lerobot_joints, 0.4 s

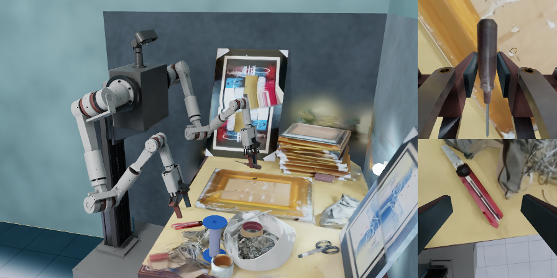R joints 114 -71 -82 -118 22 126 2, 400 -404 69, 30 0 -96, -1 -100 0, 78. L joints -117 -115 120 -93 10 117 -8, 554 104 91, 19 -7 -98, -42 -91 -2, 23. Camera 944 -1618 866, -32 88 -34, 94 34 0
{"right_j1.pos": 114.1, "right_j2.pos": -71.3, "right_j3.pos": -81.8, "right_j4.pos": -118.0, "right_j5.pos": 21.7, "right_j6.pos": 125.7, "right_j7.pos": 2.5, "right_grip.pos": 100, "left_j1.pos": -117.3, "left_j2.pos": -115.0, "left_j3.pos": 120.4, "left_j4.pos": -93.1, "left_j5.pos": 10.0, "left_j6.pos": 117.5, "left_j7.pos": -7.6, "left_grip.pos": 29}

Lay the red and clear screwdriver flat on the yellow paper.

{"right_j1.pos": 114.1, "right_j2.pos": -71.3, "right_j3.pos": -81.8, "right_j4.pos": -118.0, "right_j5.pos": 21.7, "right_j6.pos": 125.7, "right_j7.pos": 2.5, "right_grip.pos": 100, "left_j1.pos": -110.9, "left_j2.pos": -114.8, "left_j3.pos": 109.9, "left_j4.pos": -101.8, "left_j5.pos": 24.1, "left_j6.pos": 122.9, "left_j7.pos": -23.6, "left_grip.pos": 16}
